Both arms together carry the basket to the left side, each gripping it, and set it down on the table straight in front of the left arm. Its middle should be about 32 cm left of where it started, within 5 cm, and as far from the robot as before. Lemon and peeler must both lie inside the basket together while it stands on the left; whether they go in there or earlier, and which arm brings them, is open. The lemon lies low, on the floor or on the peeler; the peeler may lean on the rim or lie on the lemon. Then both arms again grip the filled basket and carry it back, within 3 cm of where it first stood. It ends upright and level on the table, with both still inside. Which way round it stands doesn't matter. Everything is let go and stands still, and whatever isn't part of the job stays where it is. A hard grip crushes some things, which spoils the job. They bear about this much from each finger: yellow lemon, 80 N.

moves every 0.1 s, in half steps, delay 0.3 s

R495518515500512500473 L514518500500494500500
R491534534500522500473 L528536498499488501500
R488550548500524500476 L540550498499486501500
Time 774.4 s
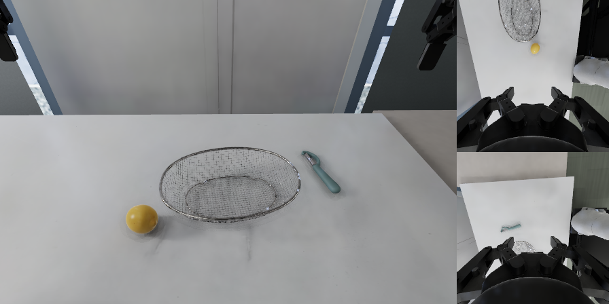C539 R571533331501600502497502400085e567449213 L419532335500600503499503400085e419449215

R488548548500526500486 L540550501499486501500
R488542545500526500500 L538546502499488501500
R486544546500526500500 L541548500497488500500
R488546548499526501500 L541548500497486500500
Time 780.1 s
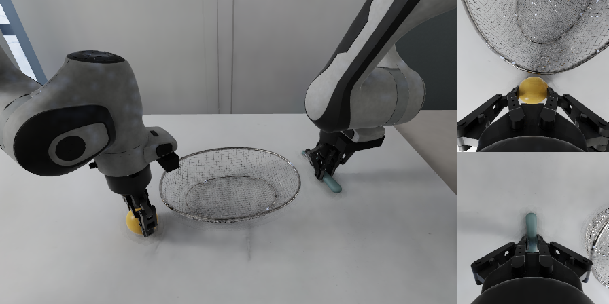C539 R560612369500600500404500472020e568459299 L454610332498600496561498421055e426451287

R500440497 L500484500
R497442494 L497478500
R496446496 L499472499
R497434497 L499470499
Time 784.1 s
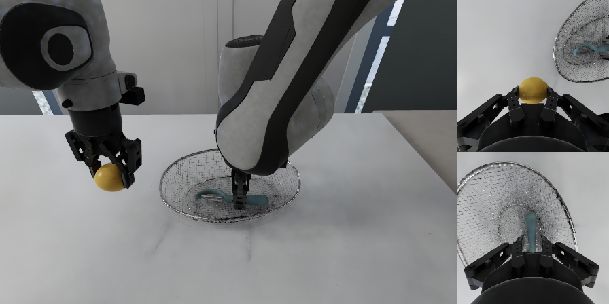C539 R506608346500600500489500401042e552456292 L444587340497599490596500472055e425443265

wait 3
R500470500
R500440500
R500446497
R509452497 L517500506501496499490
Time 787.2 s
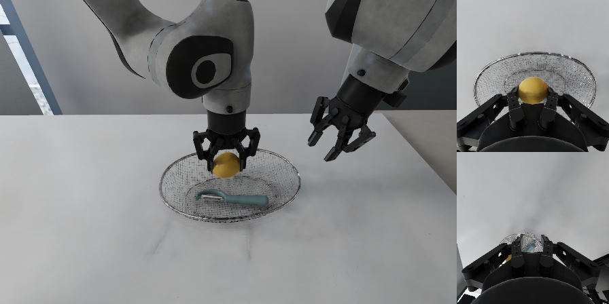C539 R549584360466594495555516418042e569446276 L499598359500600499599500512055e437458297

R501502501507480502500 L504520502
R503502500506482500500 L504520502
R501502501506484500500 L503518503
R501502501506484500500 L503516503
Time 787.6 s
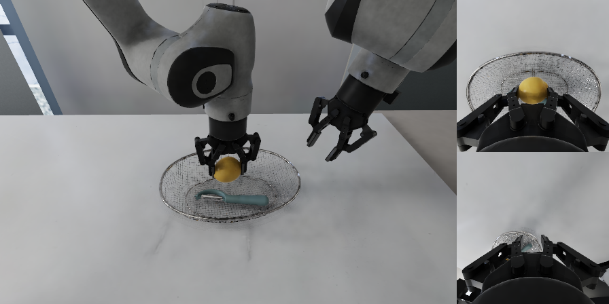C539 R549584360466594495565520426042e569446276 L499602359500600499599500513055e439460299

R503502500506486500500 L504516502
R503502500508478500500 L504510502501498501517
R503502500511470500500 L501508501501498501517
R503502500511470500500 L501504501500500500517
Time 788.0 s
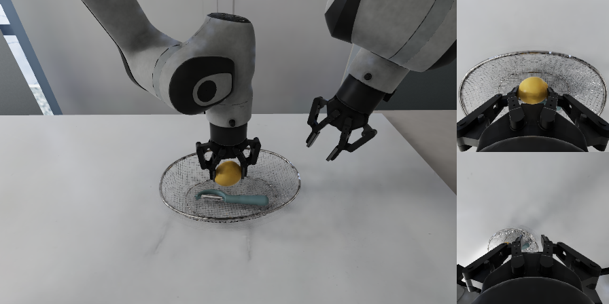C539 R549584360466594495572523434042e569446276 L499604359500600499599500513055e439462300

R506504500511470500500 L500504500500500500511
R503504500511468500500 L500504500
R503502500510468502500 L501506499
R503502500507484502500 L501504499
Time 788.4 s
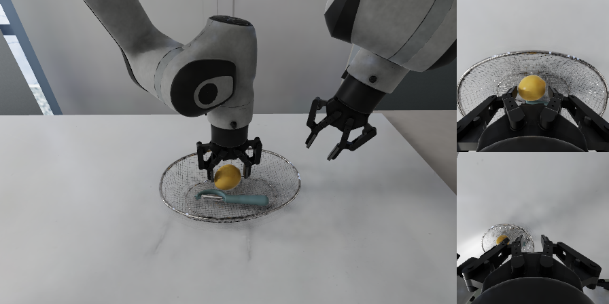C539 R549584360466594495585528456042e569446276 L500605359500600500599500513072e440462300

R504502502
hold
hold
hold
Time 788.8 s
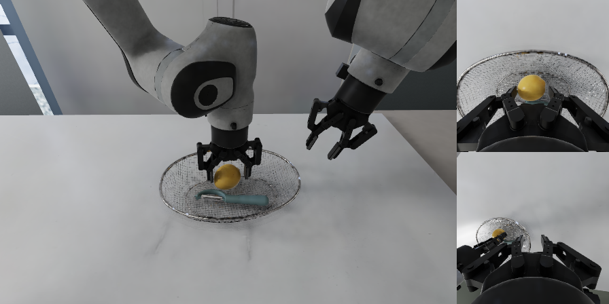C539 R549584360466594495590531469042e569446276 L500605359500600500599500514072e440462301

hold
hold
hold
hold
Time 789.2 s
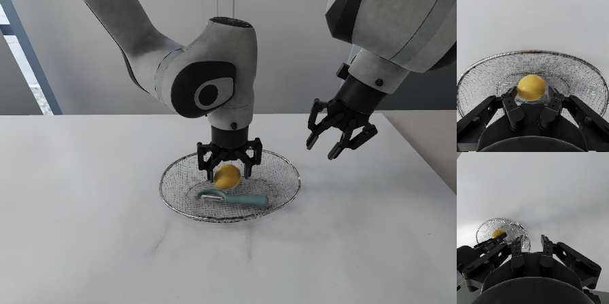C539 R549585360466594495590531469042e569446276 L500605359500600500599500514072e440462300

hold
R493504498503492500500 L500470500
R486508497506484500500 L500440500
R486508497503488500500 L497442497
R486508497503490500500 L487448493499500499500
R484508498504486502500 L482452493497500494500
R483510497504488502500 L479442492
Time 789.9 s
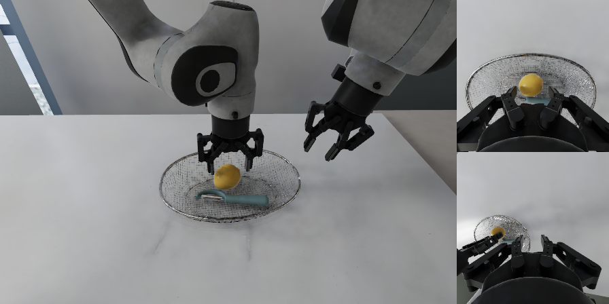C539 R548586359466594495592532476042e569447277 L500598360499600501599501514072e439459297

R482514498506486500500 L461460485500500492500
R480518497508482500500 L448488478500502486500
R477524497507482502500 L430502479499502482473
R482526495507482502500 L431498480499500482473
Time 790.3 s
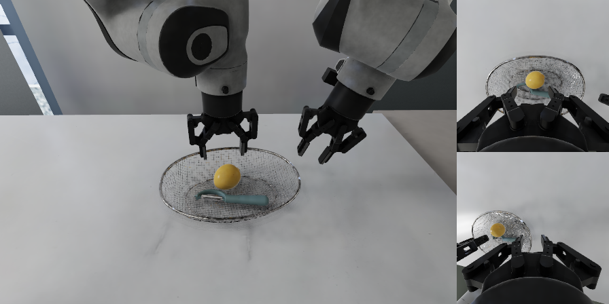C539 R544588359466594495594533488042e569447279 L496586358503600500599497514072e434452287

R489524500507480502500 L441496479500500483477
R489522500507480502500 L438500476500502483486
R493516501506486503500 L435500479500502483500
R494512503504490502500 L437498480500500483500
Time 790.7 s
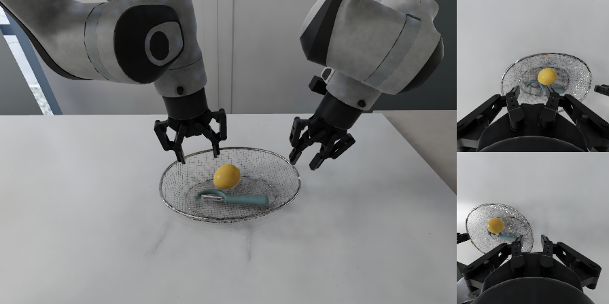C539 R540593358467594495594534504042e569449282 L481586355515599501598485514050e429448280

R496510501 L440500480502500484500
R494512500 L440506477500502483500
R496512501 L459528483500502486500
R496510501 L480544491500502489500
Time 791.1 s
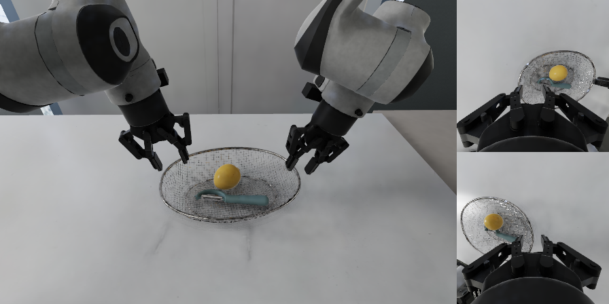C539 R539596358466594495593534513042e569450285 L467587351526597501596474514046e426445275

R497506503 L499538496502500493500
R497508500 L507528502
R497508500 L511520503
R497506500 L511520500
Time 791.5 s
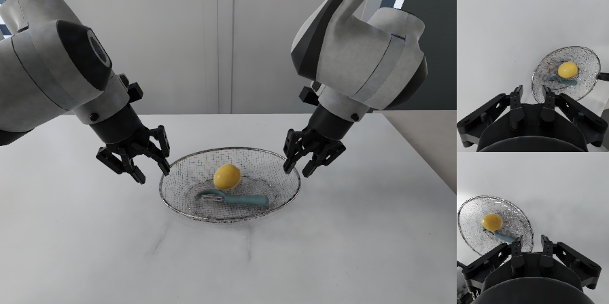C539 R538598358466594495593534513042e570451287 L461594348534594501593467513046e425446277

R496506501 L507518502
R496506501 L507514502
R496508501 L508516500
R499506501 L508516500500500500494
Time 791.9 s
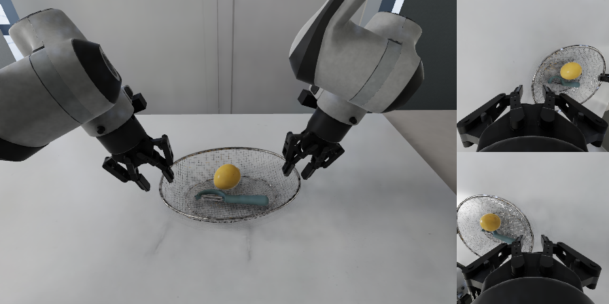C539 R538600358466594495593534513042e570452289 L462597348534594501593466513046e424448283

R497506503 L507512502500500500494
R496506501 L507512502
R496506501 L506514500
R497504500500500500460 L504510502501500499460
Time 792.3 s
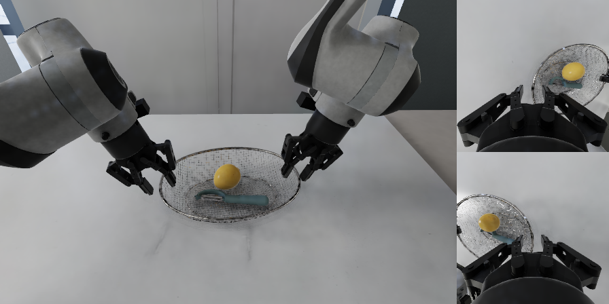C539 R537601357466594495593534513042e570453290 L464600348534594501593466513042e424450286

R499502501500500500460 L504504502501500499460
R499502501500500500461 L503500500499500499463
R499500501500500500471 L500500500499500499473
R500500500500500500481 L500500500500502500482
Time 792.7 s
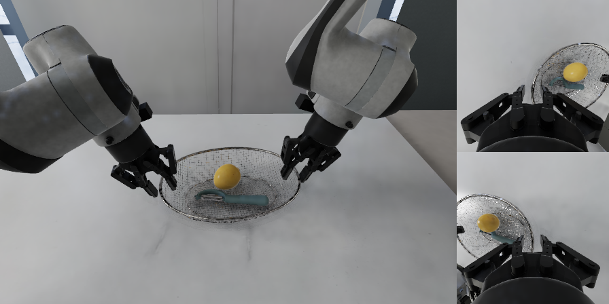C539 R537602357466594495593534513029e570453291 L465602348534594502593466513027e424451288

R501500501500500500490 L497502500500500500491
R503500500500500500492 L497502497500500500491
R503500500500500500493 L497502497500500500492
R503500500500500500493
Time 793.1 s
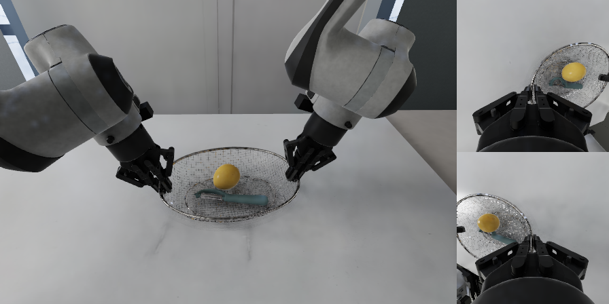C539 R536602358466594495593534513008e570453291 L465602349534594501593466513008e424451289

hold
hold
hold
R501476501 L497478500
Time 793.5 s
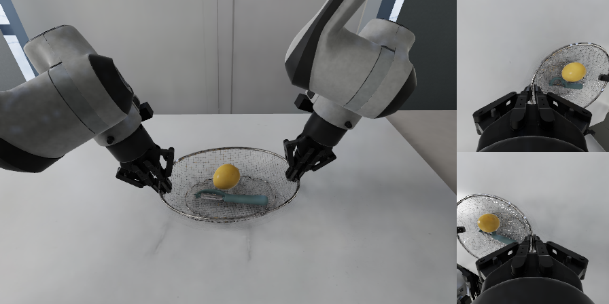C539 R536602358466594495593534513008e570452289 L465602348535594501593466513008e424450286

R500452500 L496452498
R483436500 L480436500
R466442496 L465442495
R446468496 L444468496
R439482497 L436482497
R436494497 L434492497
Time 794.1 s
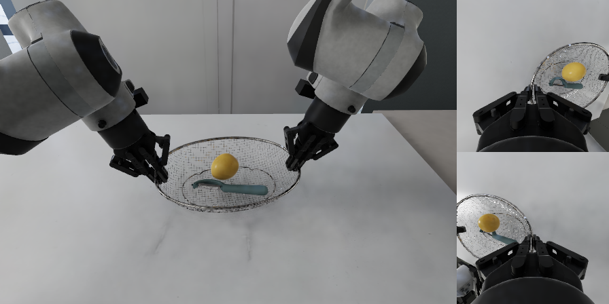C539 R533592357466594495593535513007e567449283 L461592348535594501593466513008e424446278

R438498499 L435496498
R436500500 L435498498
R436498500 L434496500
R435498498 L432496498
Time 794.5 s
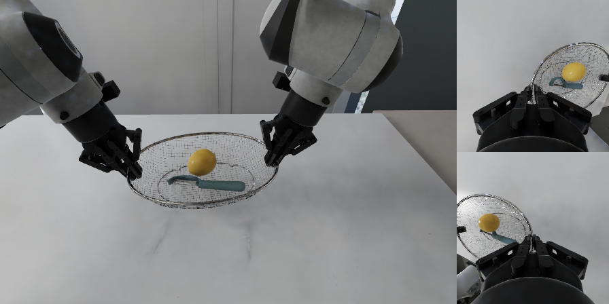C539 R519590356466594494593535513007e564449282 L448590347535594501593466513008e423444272

R435498498 L432496498
R436500500 L435496498
R436498500 L434496500
R436498500 L434494500
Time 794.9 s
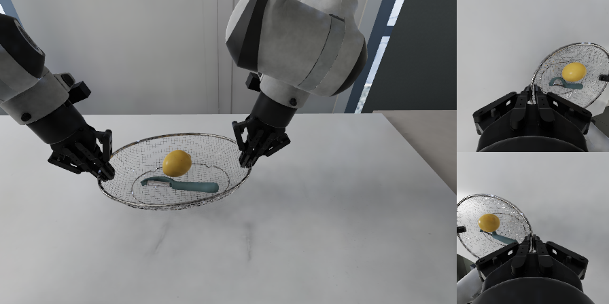C539 R505590356466594494593535513007e560450284 L434590347535594501593465513008e420444271

R436498500 L434496500
R436498500 L434496500
R436498500 L434496500
R436498500 L433496503
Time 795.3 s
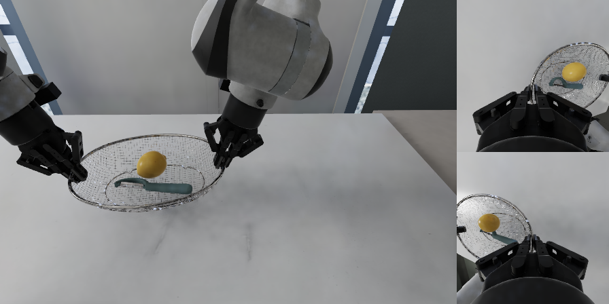C539 R492590355466594494593535513007e557452287 L420590346535594501593466513008e417444271

R436500500 L433496503
R436500500 L435498501
R436500500 L434498500
R436500500 L432498501
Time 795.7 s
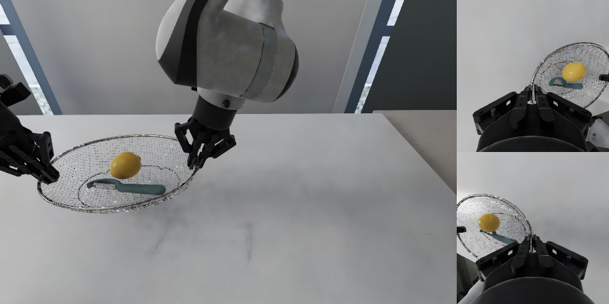C539 R478590354466594494593535513007e552455290 L407590345535594501593466513008e413444271

R436502500 L433500503
R445516500 L442514503
R458526502 L455522502
R474522502 L470520504
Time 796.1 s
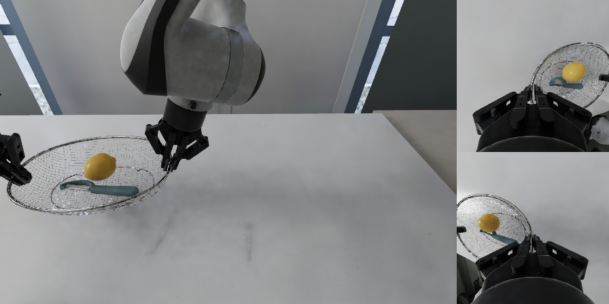C539 R464590354466594494593535513007e547459294 L393591344535594501593465513008e408445274

R484516504 L483514505
R491516503 L489514505
R494514503 L493512504
R497514503 L494512506
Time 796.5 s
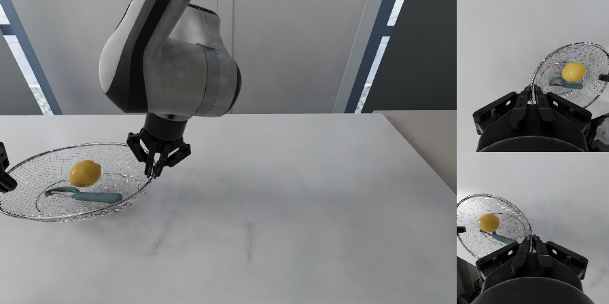C539 R458595353466594494593535513007e543463297 L386595344535594501593465513008e404448278

R498510504 L497508506
R500514503 L496512504
R500508503 L497508506
R500506503 L497504506
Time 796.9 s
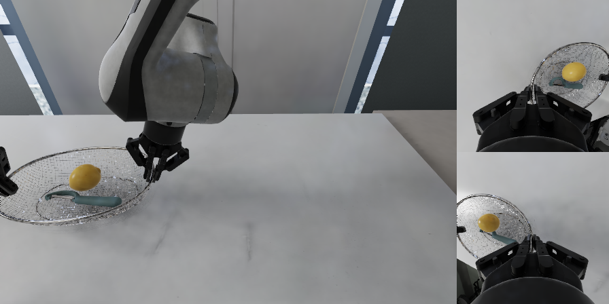C539 R457598353466594494593535513007e542465299 L386599344535594501593465513008e402449280

R500508503 L497506506
R500514503 L496512504
R500512503 L497510506
R500500500 L500500500
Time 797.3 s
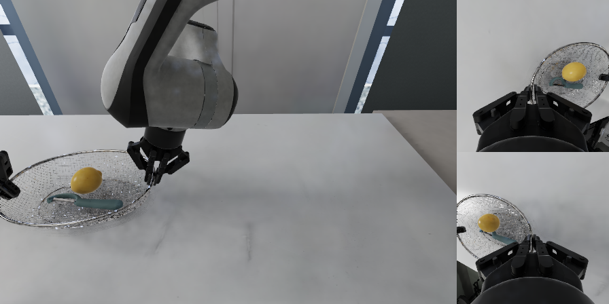C539 R457601353466594494593534513007e541466300 L386601344535594501593465513008e402450282

R500500500
hold
hold
hold
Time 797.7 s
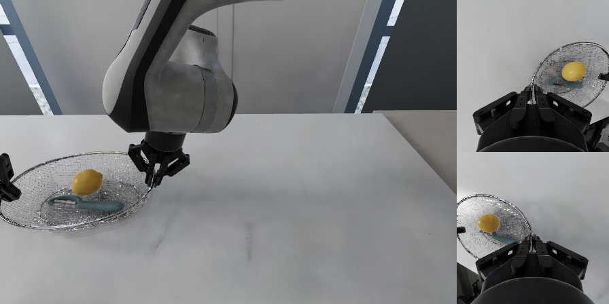C539 R457602353466594495593535513008e541467301 L386602344535594501593465513008e401450283

R500500500500500500535 L500500500500500500534
R500500500500500500535 L500500500500500500534
R500500500500500500533 L500500500500500500533
R494498497500498500523 L501498504499500499524
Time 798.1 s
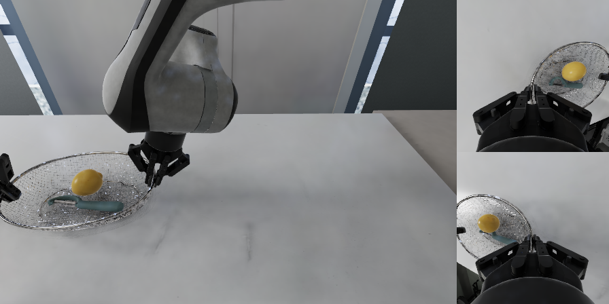C539 R457602353466594495593534513009e541467301 L386602343535594501593465513009e401450283

R494498497500498500514 L501496504499500499514
R499498499499500501505 L503498503499500499505
hold
hold
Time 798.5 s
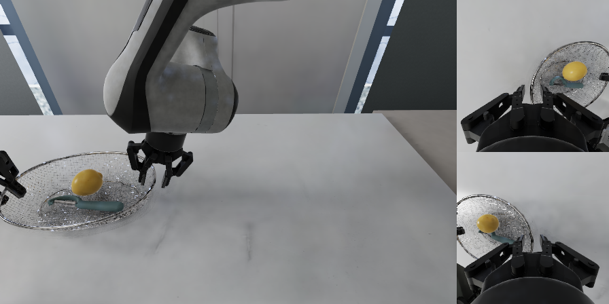C539 R457602353466594495593534513042e541467301 L386602343535594501593465513042e401450283

hold
hold
hold
hold
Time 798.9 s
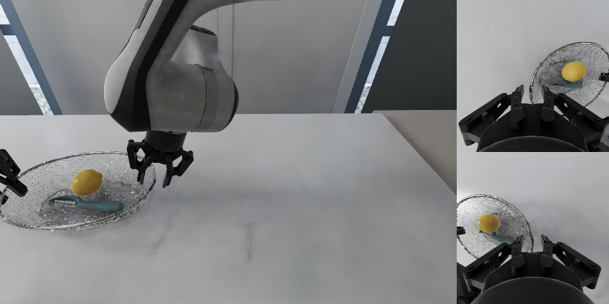C539 R457602353466594494593535513042e541467301 L386602343535594500593465513041e401450283

hold
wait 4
R499502501500500500460 L500502500500500500460
R497502500500500500460 L500502500500500500460
R497502500500500500462 L500502500501500501461
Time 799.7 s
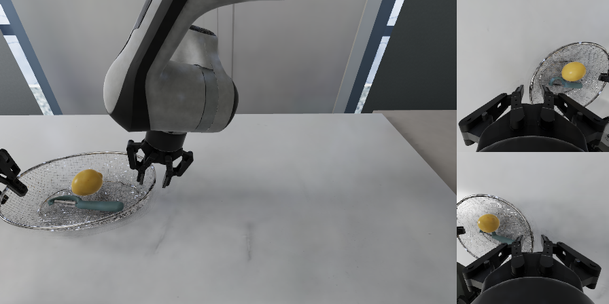C539 R457602353466594494593535513042e541467301 L386602344535594500593465513041e401450283

R499500501501500499471 L499500501501500501471
R499500501501500499481 L500500500500500500481
R500500500500500500491 L501500499500500500490
R501500501500500500492 L499500499500500500492
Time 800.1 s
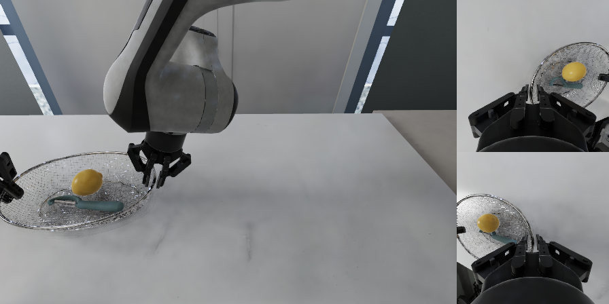C539 R457602353466594494593535513009e541467301 L386602344535594501593466513009e401450283

R501500501500500500493 L499500499500500500492
R503474500500500500493 L501474499500500500492
R503448500 L503448500
R523434501 L523434501
R541444500 L541444500
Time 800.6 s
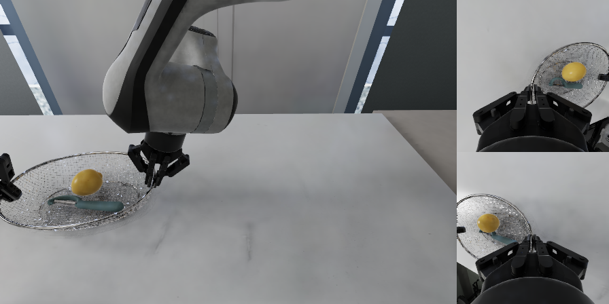C539 R457601353466594494593535513008e542465299 L386601344535594501593465513008e403449281

R562474499 L562472501
R568488502 L566486503
R571496502 L569496503
R569496503 L569498503
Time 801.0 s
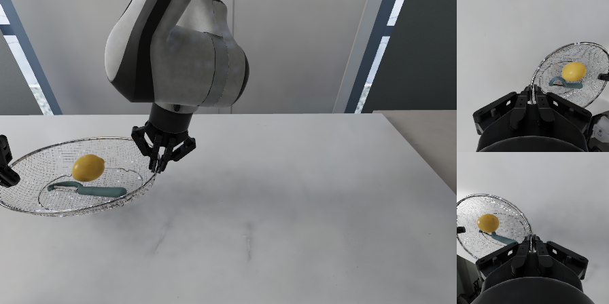C539 R464590354466594494593534513008e547459294 L393590344535594501593465513008e408445274

R569496503 L568498504
R568496502 L566498503
R568498502 L566498503
R568496502 L568498504
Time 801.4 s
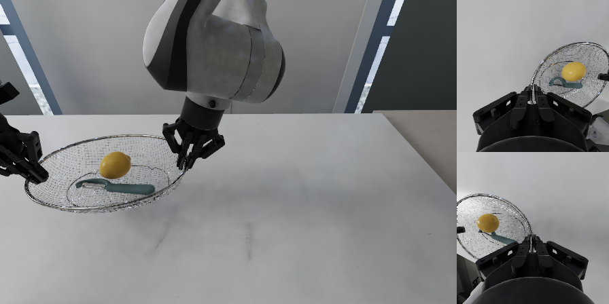C539 R479590355466594494593534513008e554455291 L408590345535594500593465513008e413444271

R569496503 L568498504
R569496503 L568498504
R568498502 L566498503
R568498502 L568498504
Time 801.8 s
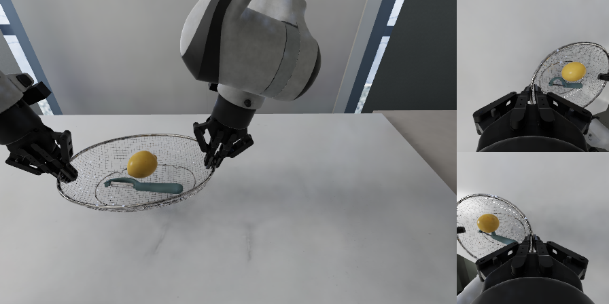C539 R494590355466594494593534513008e558452288 L423590346535594500593465513008e417444270

R569496503 L568498504
R569496503 L568498504
R569498503 L569500506
R569498503 L569500506
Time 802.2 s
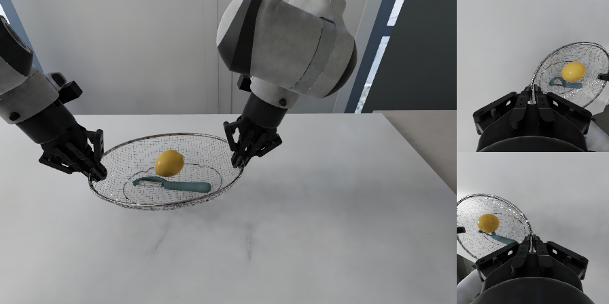C539 R508590356466594494593535513008e562450285 L437590346535594500593465513008e421444270

R569498503 L569500506
R569498503 L569500506
R564510503 L564512506
R555518503 L554520507
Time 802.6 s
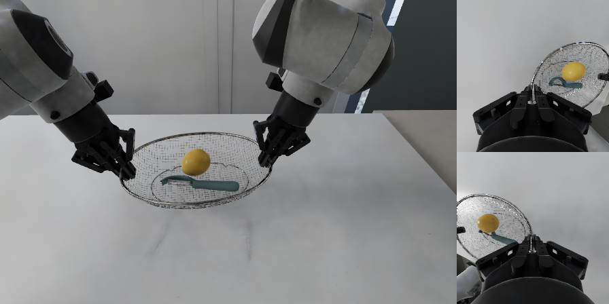C539 R521590357466594494593535513008e565449282 L450590347535594500593465513008e423444272

R535518502 L535520505
R520520503 L520520506
R513522502 L511522503
R508518500 L508520503
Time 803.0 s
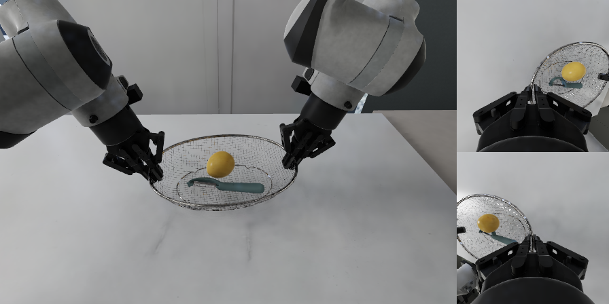C539 R535593357466594494593535513008e569449283 L464593347535594500593465513008e425446277

R506516503 L507516504
R501512504 L501514504
R501516501 L501518504
R501510501 L501512504
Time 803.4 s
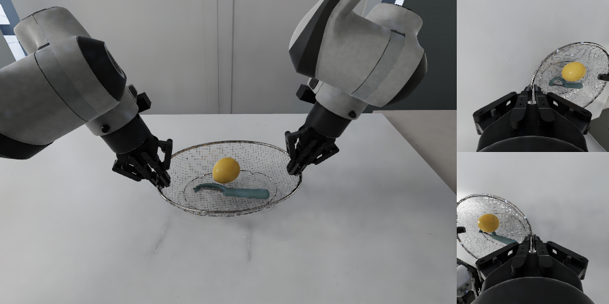C539 R536597357466594494593535513008e570451286 L465596348535594500593465513008e426448282

R503508503 L501508504
R500510503 L500510503
R501514501 L501516501
R501514501 L501514504
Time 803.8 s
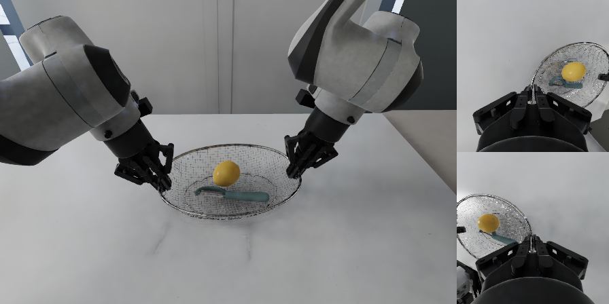C539 R536599357466594494593535513008e571452289 L465599348535594500593465513008e425449285

R503506503 L501506504
L501502504
hold
hold
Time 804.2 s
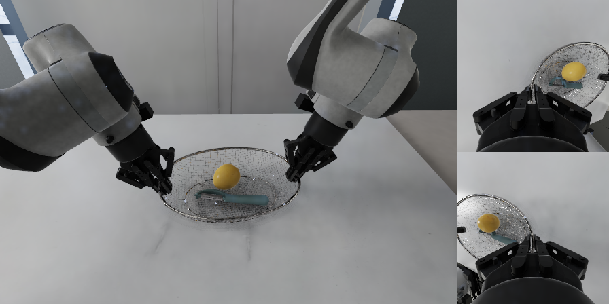C539 R536602357466594494593535513008e572453290 L465602347535594500593465513008e425450287

hold
R501498501501500499540 L500498503500500500540
R500496500500500500540 L499498501500500500540
R500498500500500500540 L499498501500500500540
R499502496499500501533 L500498500500500500533
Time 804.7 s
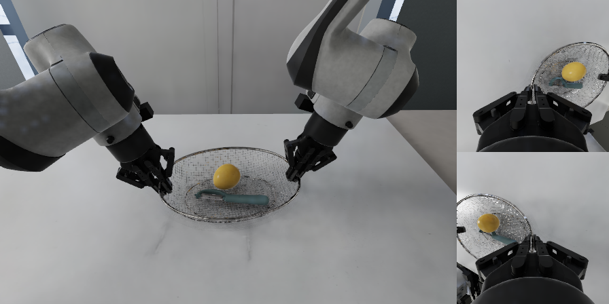C539 R536602357466594495593535513010e571453291 L465602348535594500593465513010e425450287

R499502496500500500524 L501498499500500500524
R499502496500500500515 L501498499500500500515
R506478500500500500506 L493476498500500500506
R514456503 L484454498
